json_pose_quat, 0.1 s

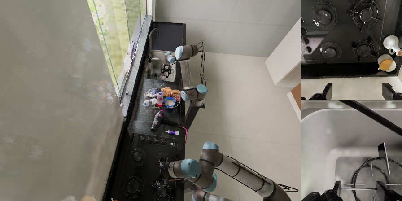R 383 -843 167, 1 34 -94, 100 0 1, 68. L 372 455 682, 49 -2 -87, 3 100 -1, 88. Camera 383 614 1640, 8 -57 -82, -99 -14 0
{"right": {"position": [0.383, -0.843, 0.167], "rotation": [0.121, -0.697, -0.695, -0.126], "gripper": 0.068}, "left": {"position": [0.372, 0.455, 0.682], "rotation": [0.254, 0.013, 0.967, -0.008], "gripper": 0.088}}

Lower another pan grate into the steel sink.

{"right": {"position": [0.382, -0.841, 0.096], "rotation": [0.124, -0.697, -0.695, -0.126], "gripper": 0.033}}
